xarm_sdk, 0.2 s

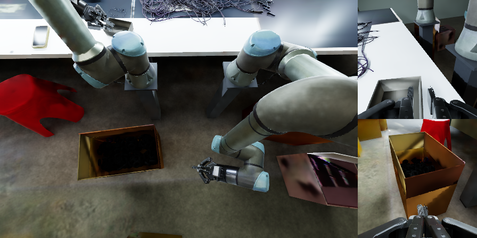R -462 -8 502, 19 76 -62, 97 -24 0, 0. L 267 418 697, -21 -84 -50, -96 29 -7, 24. Camera -445 103 1296, 30 -4 -95, -4 -100 3
right.set_servo_cartesian([-461.8, -7.6, 502.0, 179.7, -52.0, 76.1])
right.set_gripper_position(0)
left.set_servo_cartesian([267.0, 418.4, 696.8, -171.7, -59.6, -113.9])
left.set_gripper_position(236)

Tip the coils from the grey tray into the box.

right.set_servo_cartesian([-461.8, -7.7, 501.8, 179.7, -52.0, 76.0])
left.set_servo_cartesian([275.3, 445.0, 728.7, -178.3, -47.1, -108.1])
left.set_gripper_position(234)
